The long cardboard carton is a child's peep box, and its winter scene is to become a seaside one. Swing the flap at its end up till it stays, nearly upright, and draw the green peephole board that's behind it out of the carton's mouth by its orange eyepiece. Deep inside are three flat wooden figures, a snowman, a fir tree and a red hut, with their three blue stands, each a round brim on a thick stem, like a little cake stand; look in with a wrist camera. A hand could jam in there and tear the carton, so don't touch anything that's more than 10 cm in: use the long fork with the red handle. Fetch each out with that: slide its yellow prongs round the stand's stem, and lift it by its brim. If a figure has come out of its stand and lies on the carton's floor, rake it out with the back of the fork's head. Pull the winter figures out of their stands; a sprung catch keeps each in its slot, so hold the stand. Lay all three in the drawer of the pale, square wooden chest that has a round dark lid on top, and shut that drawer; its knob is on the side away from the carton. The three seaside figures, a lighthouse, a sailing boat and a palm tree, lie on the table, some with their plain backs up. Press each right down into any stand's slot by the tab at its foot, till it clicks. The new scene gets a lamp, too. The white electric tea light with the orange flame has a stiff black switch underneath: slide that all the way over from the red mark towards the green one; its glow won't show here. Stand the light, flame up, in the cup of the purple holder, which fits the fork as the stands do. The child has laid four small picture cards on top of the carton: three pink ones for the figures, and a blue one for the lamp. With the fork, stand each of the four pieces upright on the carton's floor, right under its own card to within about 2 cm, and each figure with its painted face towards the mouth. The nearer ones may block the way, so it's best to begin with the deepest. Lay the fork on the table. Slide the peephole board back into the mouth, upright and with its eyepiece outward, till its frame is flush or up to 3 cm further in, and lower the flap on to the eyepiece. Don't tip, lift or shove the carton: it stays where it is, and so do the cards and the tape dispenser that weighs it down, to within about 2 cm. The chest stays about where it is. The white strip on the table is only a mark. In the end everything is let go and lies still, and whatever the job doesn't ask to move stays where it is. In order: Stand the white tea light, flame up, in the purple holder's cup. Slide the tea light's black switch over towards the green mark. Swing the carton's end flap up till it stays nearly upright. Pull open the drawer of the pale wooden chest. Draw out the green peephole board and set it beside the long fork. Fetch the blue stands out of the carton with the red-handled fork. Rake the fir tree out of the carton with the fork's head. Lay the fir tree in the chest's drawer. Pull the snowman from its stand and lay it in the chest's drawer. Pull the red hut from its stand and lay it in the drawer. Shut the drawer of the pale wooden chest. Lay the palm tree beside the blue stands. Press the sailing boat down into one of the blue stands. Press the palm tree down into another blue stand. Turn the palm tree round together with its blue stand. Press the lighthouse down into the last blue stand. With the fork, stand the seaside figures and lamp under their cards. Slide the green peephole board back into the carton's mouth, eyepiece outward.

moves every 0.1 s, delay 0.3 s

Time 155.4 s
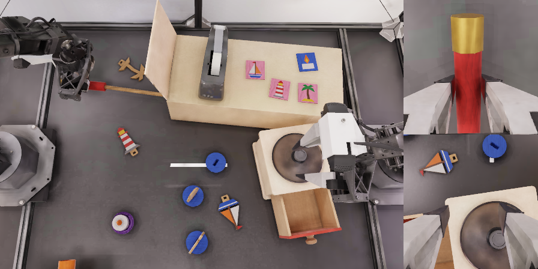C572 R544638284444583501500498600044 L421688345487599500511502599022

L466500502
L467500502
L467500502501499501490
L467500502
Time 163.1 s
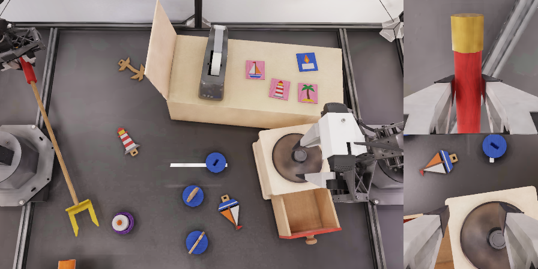C572 R544638284444583501500498600044 L386685358495599509592501539022

L539511496500515500490
L540509497500515500490
L542507499500516500490
L543502503501515500490
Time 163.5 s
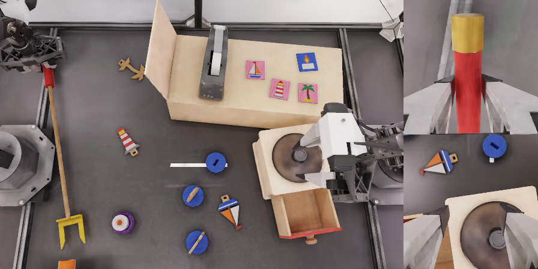C572 R544638284444583501500498600044 L399688358497599510598501521022

L543499505501514500490
L541497506501513500490
L530498505501509499490
L522503508499507499490
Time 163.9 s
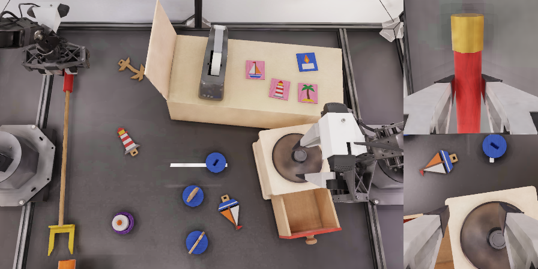C572 R544638284444583501500498600044 L412691356498599510600502503022

L517507511497506500490
L516508511496505500490
L510509509497503500490
L506508508498502499490
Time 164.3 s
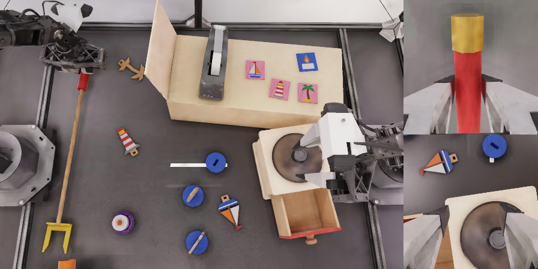C572 R544638284444583501500498600044 L422691358499600509600502492022

L503508507
L502506507499500499490
L501506507
L502506507
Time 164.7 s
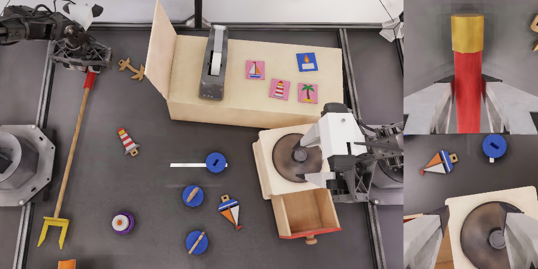C572 R544638284444583501500498600044 L424695360498600505599502488022

L502506507
L501503506
L501501505
L500501504
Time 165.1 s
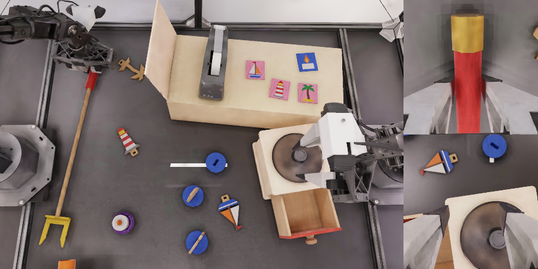C572 R544638284444583501500498600044 L425697361498600503599502488022

L500501503
L499500503
L499500502
L500500503
L499500502
L499500502
L499500502
L500500503
L499500502
L499500503
L499501502
L500500502
L500500502
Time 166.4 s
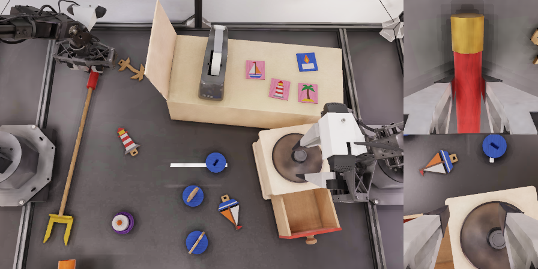C572 R544638284444583501500498600044 L425698361499600504599502488022

L500500502
L500500502
L500500502
L500500502
L500500502
L500500502
L500500502
L500500502
L499500502
L500500502
hold
L499500502500500500523
L499500502500500500523
L499499502500500500519
L501499502
L501499502
L501499502
L501499502
